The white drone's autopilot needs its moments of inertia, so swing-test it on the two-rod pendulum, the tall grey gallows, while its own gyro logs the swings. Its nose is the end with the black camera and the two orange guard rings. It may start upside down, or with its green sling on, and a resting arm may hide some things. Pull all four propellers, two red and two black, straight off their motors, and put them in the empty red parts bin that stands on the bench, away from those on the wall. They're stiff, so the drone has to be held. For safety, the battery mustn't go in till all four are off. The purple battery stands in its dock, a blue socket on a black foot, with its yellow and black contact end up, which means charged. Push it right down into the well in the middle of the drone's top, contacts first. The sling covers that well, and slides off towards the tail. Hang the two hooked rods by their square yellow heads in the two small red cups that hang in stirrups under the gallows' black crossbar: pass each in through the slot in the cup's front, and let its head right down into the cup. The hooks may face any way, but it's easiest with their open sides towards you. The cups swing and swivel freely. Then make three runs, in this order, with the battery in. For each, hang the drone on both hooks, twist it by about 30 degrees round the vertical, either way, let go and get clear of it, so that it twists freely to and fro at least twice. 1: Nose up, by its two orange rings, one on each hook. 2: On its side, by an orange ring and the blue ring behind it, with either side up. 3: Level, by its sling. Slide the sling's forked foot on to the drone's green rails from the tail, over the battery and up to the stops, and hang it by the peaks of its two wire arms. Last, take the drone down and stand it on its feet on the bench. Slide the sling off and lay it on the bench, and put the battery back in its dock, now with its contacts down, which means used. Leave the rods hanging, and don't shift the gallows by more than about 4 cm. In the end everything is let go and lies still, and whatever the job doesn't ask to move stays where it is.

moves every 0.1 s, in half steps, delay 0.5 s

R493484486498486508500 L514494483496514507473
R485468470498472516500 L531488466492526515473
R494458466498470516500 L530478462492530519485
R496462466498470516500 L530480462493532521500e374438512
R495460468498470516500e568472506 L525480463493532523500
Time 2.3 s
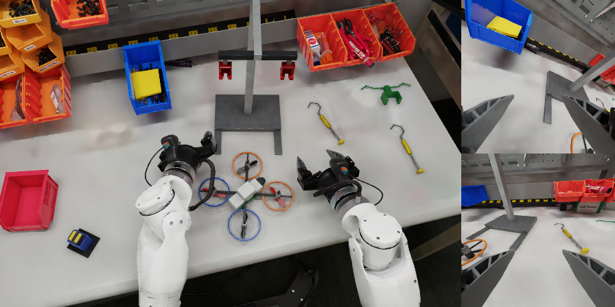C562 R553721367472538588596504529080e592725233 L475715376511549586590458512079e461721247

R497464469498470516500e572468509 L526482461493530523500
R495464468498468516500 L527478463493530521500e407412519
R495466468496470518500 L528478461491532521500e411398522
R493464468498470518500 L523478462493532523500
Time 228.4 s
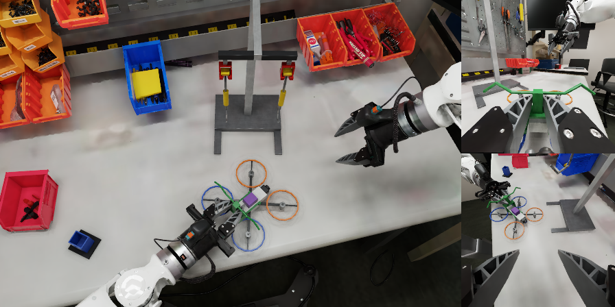C562 R560693355439579505507499600064e635638280 L506713330574504567568501426014e408675222

L493500494
hold
hold
hold
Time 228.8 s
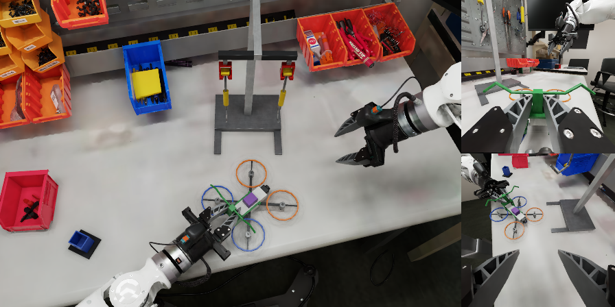C562 R560693355439579505507499600064e635638280 L503713328574504568568501426014e407672220

L496480501499502504490
L491460502499506506490
L478460505500512516490
L468478507500518527490
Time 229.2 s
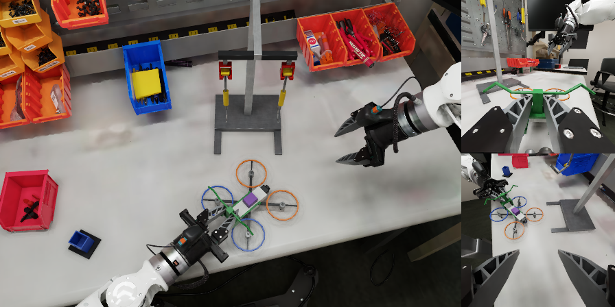C562 R560693355439579505507499600064e635638280 L502713327574505568568501426014e407671219

L460486511499520529490
L458488513499520529490
L456490514501520531490
L456490514501520531490
L459488515499520529490
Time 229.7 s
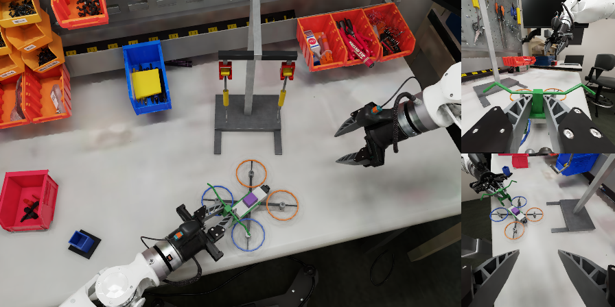C562 R560693355439579505507499600064e635638280 L501710326577511563563502423014e406667218

L462488514499522529490
L459486515501522529490
L459486515501520529490
L461486516499520529490
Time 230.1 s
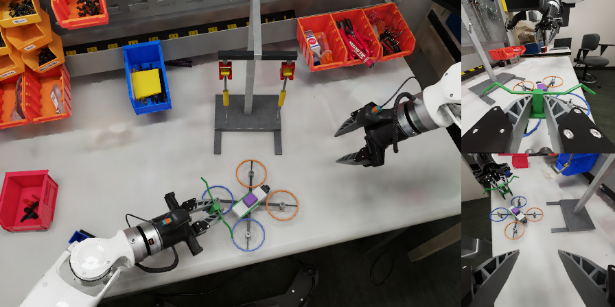C562 R560693355439579505507499600064e635638280 L493709326582529549548512413014e406663218

L464486514499522529490
L463486516501522529490
L463486516499522529490
L464488514497518530490
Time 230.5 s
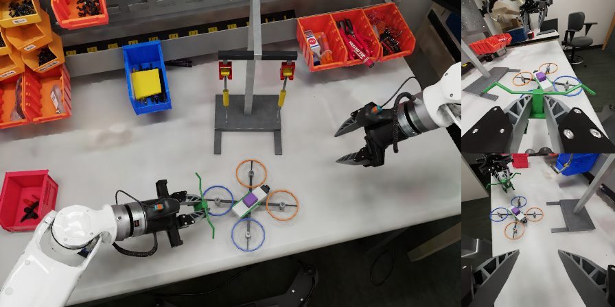C562 R560693355439579505507499600064e635638280 L486709327581548534529518406014e406665224

L464488514499516531490
L466490513499510533490
L466492513498502534490
L473502508498498534490
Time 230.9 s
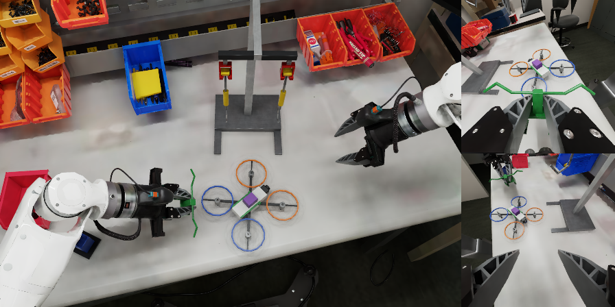C562 R560693355439579505507499600064e635638280 L478709328573565520509520403014e407666235

L480510506498496536490e505456522
L487520503496496536490e509452525
L485524505497496538490
L487526503497496538490
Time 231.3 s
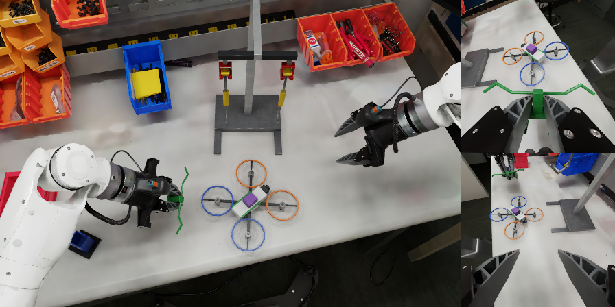C562 R560693355439579505507499600064e635638280 L469709329555583510493517402014e409663246

L491528502496496536490
L491528502496496536490e523456540
L489528502495496538490e529450544
L485526503497496540490
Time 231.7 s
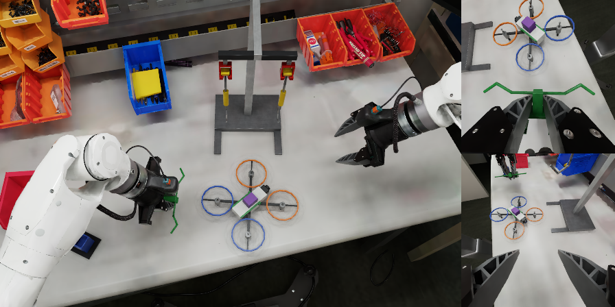C562 R560693355439579505507499600064e635638280 L465712330535593509493512401014e411657251

L487526503497496538490
L493528503498498526490
L497524503499500512490
L497520503499500506490e514474509
